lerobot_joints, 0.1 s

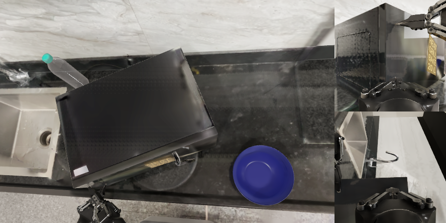R joints -39 70 -19 132 -68 -19 -38, 431 158 208, 71 71 -1, 1 0 100, 0. L joints 97 -49 -32 -133 -35 -1 0, 434 165 88, 91 -42 0, -42 -91 1, 0. Camera 476 -193 885, 27 18 -95, 5 -98 -17
{"right_j1.pos": -39.0, "right_j2.pos": 69.9, "right_j3.pos": -18.6, "right_j4.pos": 131.8, "right_j5.pos": -68.5, "right_j6.pos": -19.4, "right_j7.pos": -38.3, "right_grip.pos": 0, "left_j1.pos": 97.0, "left_j2.pos": -48.9, "left_j3.pos": -32.4, "left_j4.pos": -132.7, "left_j5.pos": -34.7, "left_j6.pos": -1.4, "left_j7.pos": 0.2, "left_grip.pos": 0}

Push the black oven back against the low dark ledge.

{"right_j1.pos": -39.1, "right_j2.pos": 72.5, "right_j3.pos": -22.1, "right_j4.pos": 131.5, "right_j5.pos": -75.5, "right_j6.pos": -24.2, "right_j7.pos": -40.3, "right_grip.pos": 0, "left_j1.pos": 97.0, "left_j2.pos": -48.9, "left_j3.pos": -32.3, "left_j4.pos": -132.9, "left_j5.pos": -34.6, "left_j6.pos": -1.2, "left_j7.pos": -0.1, "left_grip.pos": 0}
